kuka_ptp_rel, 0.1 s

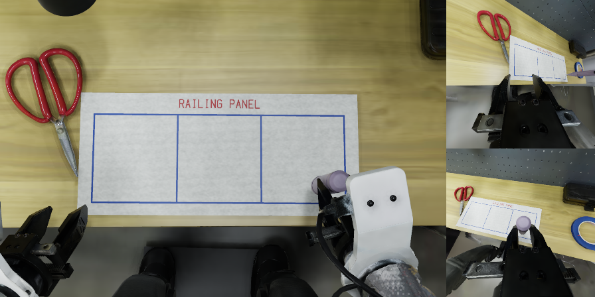R joints 8 -7 4 -26 -3 37 16, 221 -118 124, 74 24 -63, 29 -96 -3, 21. L joints 10 12 10 -4 -28 27 -21, 190 168 79, 69 -30 -65, 2 -90 44, 43. Camera 152 6 849, 15 -1 -99, 2 -100 1

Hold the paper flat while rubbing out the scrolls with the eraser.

R: PTP_REL {A1 0.46, A2 -0.03, A3 -2.46, A4 0.35, A5 0.93, A6 0.19, A7 0.02}
R: GRIP(0.0)
L: PTP_REL {A1 -0.08, A2 0.04, A3 0.00, A4 0.07, A5 -0.04, A6 -0.04, A7 -0.02}
L: GRIP(43.9)
